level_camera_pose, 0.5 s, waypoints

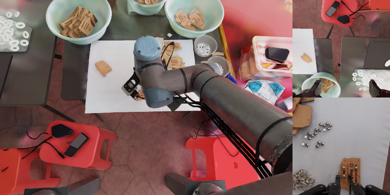R 21 721 285, 0 100 0, 18 0 -98, 16. L -423 350 182, -4 89 45, -100 -1 -6, 87. Camera 768, 4 95 32, 100 -4 0
R505680321500600500518500402016 L394588296496589545400499494087

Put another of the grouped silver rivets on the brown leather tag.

R527679331500600500471500404016
